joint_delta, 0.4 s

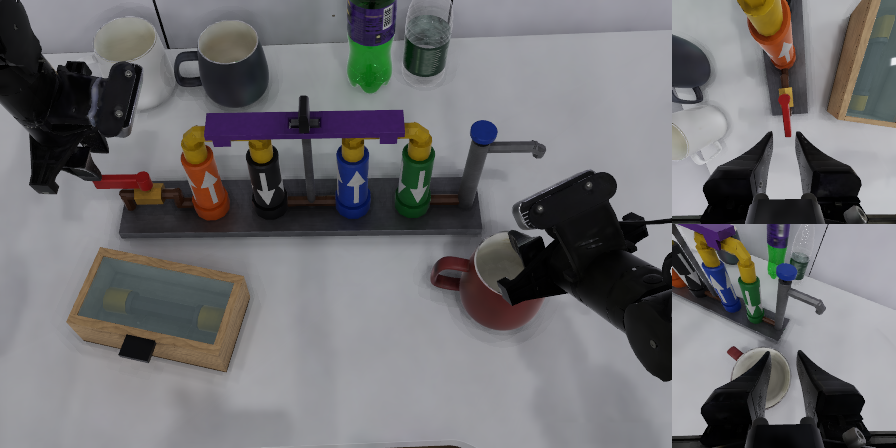R joints 20 86 -24 -2 -18 -10, 321 -197 116, 72 25 -65, 44 -89 14, 31. L joints -3 112 -84 -5 59 96, 412 275 113, 11 -9 -99, -99 8 -12, 27. Camera -23 -13 719, 50 3 -86, 2 -100 -2

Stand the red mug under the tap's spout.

R486507528526440452501 L500500500500500500501
